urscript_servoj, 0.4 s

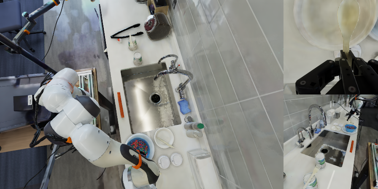R joints -51 43 -6 -86 32 136 -78, 467 -598 281, 34 1 -94, -1 100 1, 10. Camera 433 -297 1244, 4 24 -97, 99 -16 0
servoj([-0.8862, 0.7536, -0.1096, -1.4935, 0.5562, 2.3710, -1.3571])
rq_move(227)

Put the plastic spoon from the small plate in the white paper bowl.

servoj([-0.9304, 0.8196, -0.0688, -1.4613, 0.5948, 2.4075, -1.4428])
rq_move(254)
